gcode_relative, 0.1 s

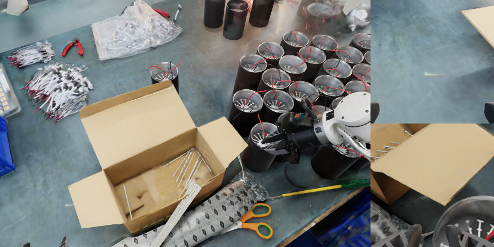R 365 -309 175, 40 51 -76, 79 -61 1, 22. L 349 311 135, 77 -19 -61, -24 -97 0, 82. Camera 113 46 828, 52 -22 -83, -38 -92 0

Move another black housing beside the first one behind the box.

T1 G91 G1 X0.4 Y1.3 Z-1.8 A0.0 B0.0 C0.0 S22.9
